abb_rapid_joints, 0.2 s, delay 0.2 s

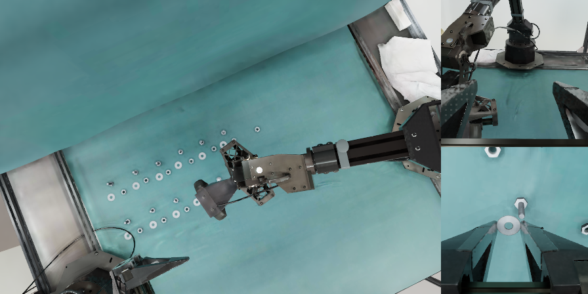R joints -15 35 -13 0 69 -25, 121 14 52, 0 -2 -100, 98 19 0, 19. L joints 1 -57 69 -2 -15 1, 8 183 307, 3 -100 3, -100 -3 1, 62. Camera 136 75 760, 10 -5 -99, -42 -91 0
T_ROB_R: MoveAbsJ [-14.5,35.1,-13.3,-0.5,69.3,-24.9], vmax, fine, tool0;
T_ROB_R: g_MoveTo 18.8;
T_ROB_L: MoveAbsJ [0.8,-56.7,69.4,-1.6,-14.6,1.1], vmax, fine, tool0;
T_ROB_L: g_MoveTo 62.4;

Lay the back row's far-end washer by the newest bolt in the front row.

T_ROB_R: MoveAbsJ [-11.5,38.4,-15.2,-0.3,67.4,-23.9], vmax, fine, tool0;
T_ROB_R: g_MoveTo 0.0;
